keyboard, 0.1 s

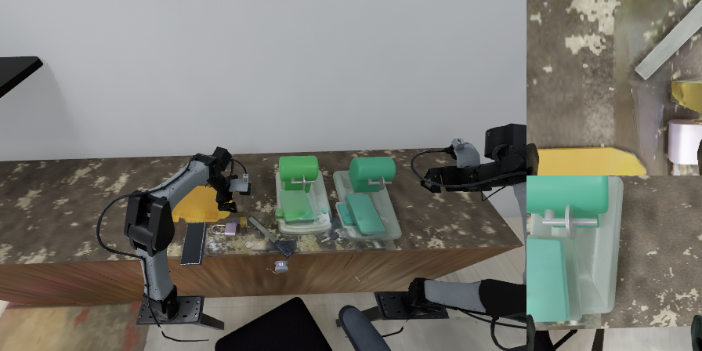R 515 521 374, 2 87 50, 100 -3 1, 98. L -130 732 454, 36 93 0, 0 0 -100, 97. Camera 838, -2 79 62, 100 3 0

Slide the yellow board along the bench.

L> a1 f4 w6 j1
